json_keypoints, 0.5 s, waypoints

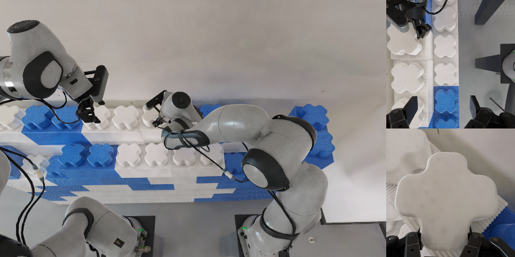R 509 158 1096, 32 33 -89, 71 -71 0, 57. L 369 342 1369, 0 -14 -99, -100 1 0, 78. Camera -80 21 2019, 50 -3 -86, -2 -100 2
{"right": {"points": [470.2, 118.1, 1202.4, 481.9, 184.6, 1096.1, 536.2, 130.5, 1095.8]}, "left": {"points": [368.8, 358.5, 1487.9, 320.0, 341.9, 1368.9, 418.1, 341.3, 1369.2]}}

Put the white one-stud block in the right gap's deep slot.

{"right": {"points": [466.1, 113.0, 1411.0, 491.6, 166.3, 1304.9, 518.2, 141.3, 1305.0]}, "left": {"points": [369.1, 355.4, 1487.9, 320.4, 338.6, 1368.9, 418.6, 338.2, 1369.3]}}
